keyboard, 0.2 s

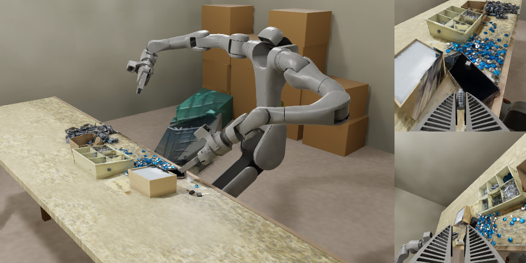R -280 519 2018, -3 30 -95, -42 86 28, 23. L -55 735 1570, -69 66 31, 43 1 90, 14. Camera 797, 0 34 94, 100 0 0

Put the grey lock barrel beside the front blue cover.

L> d6 f11 s10 x5
